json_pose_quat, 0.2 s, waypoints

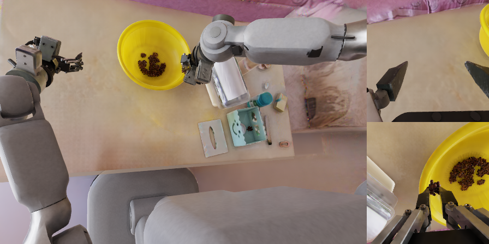R 489 -84 144, 20 -7 -98, 20 98 -3, 17. L 532 321 133, 77 -25 -59, -31 -95 1, 88. Camera 151 200 850, 17 -34 -92, -7 -94 33
{"right": {"position": [0.489, -0.084, 0.144], "rotation": [0.102, 0.096, 0.990, -0.025], "gripper": 0.017}, "left": {"position": [0.532, 0.321, 0.133], "rotation": [0.073, 0.882, -0.137, 0.445], "gripper": 0.088}}

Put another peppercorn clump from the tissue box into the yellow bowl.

{"right": {"position": [0.513, -0.065, 0.139], "rotation": [0.102, 0.114, 0.988, -0.021], "gripper": 0.000}}
